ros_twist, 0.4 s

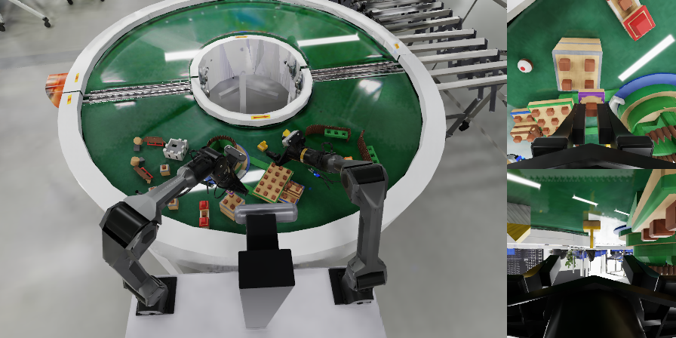R 506 -110 71, 65 66 -38, -71 70 -1, 85. L 301 71 121, 21 -16 -96, 63 78 0, 12. Camera -181 28 920, 57 -4 -82, -5 -100 1

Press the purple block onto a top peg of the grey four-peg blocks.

right_twist: {linear: {x: 0.000, y: 0.000, z: 0.000}, angular: {x: 0.00, y: 0.00, z: 0.00}}
right_gripper: {position: 0.085}
left_twist: {linear: {x: -0.001, y: 0.000, z: -0.001}, angular: {x: 0.00, y: 0.00, z: 0.00}}
left_gripper: {position: 0.000}
